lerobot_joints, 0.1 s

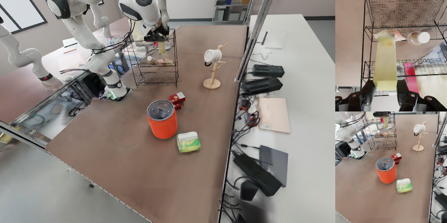R joints 4 -15 -3 -120 46 88 72, 409 218 452, -24 72 -65, -96 -27 5, 37. Camera 851 -610 748, -33 56 -76, 91 39 -11
{"j1.pos": 4.4, "j2.pos": -15.1, "j3.pos": -2.7, "j4.pos": -119.6, "j5.pos": 45.6, "j6.pos": 88.2, "j7.pos": 72.5, "grip.pos": 58}

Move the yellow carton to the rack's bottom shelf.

{"j1.pos": 3.5, "j2.pos": -17.6, "j3.pos": -4.4, "j4.pos": -126.2, "j5.pos": 46.6, "j6.pos": 89.9, "j7.pos": 66.2, "grip.pos": 0}
